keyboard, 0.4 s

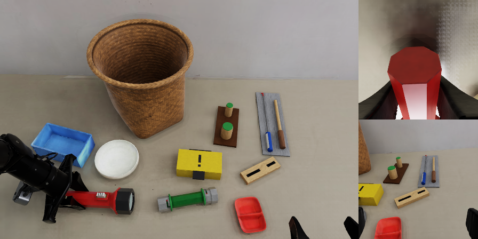R 256 537 190, -7 31 95, 99 12 4, 100. L -240 697 309, 44 90 -4, 7 1 100, 34. Camera 723, 0 78 63, 100 0 0

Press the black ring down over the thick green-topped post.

R> a67 r24 w37 k11 q3 j30 x5 L> d55 r43 w15 i8 e9 l12 x34
